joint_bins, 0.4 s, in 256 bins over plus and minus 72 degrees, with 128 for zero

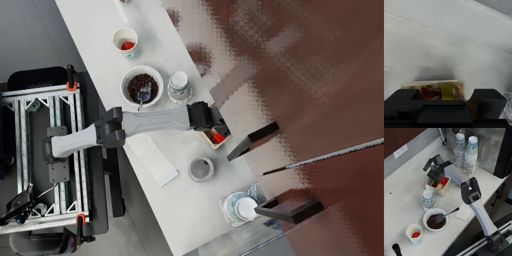R joints 2 149 137 -44 -6 -30, 603 20 38, 55 14 -82, 50 -84 20, 42. Camera 444 -199 1246, 3 19 -98, 99 -12 1

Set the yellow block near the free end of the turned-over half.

128 128 128 128 128 128 127
